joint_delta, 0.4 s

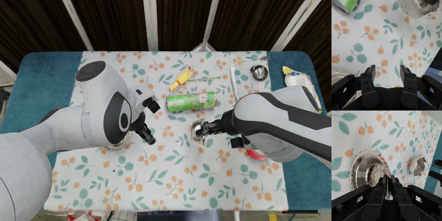R joints -93 24 94 -149 25 144 105, 424 -121 166, -3 62 -78, -19 77 62, 7. L joints -2 -4 -17 -145 -29 136 7, 402 62 169, -12 -30 -95, -73 -62 29, 45. Camera 199 -12 850, 40 2 -92, 6 -100 0

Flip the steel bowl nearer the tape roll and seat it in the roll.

R498627467490312525148493 L518476528513419446429499
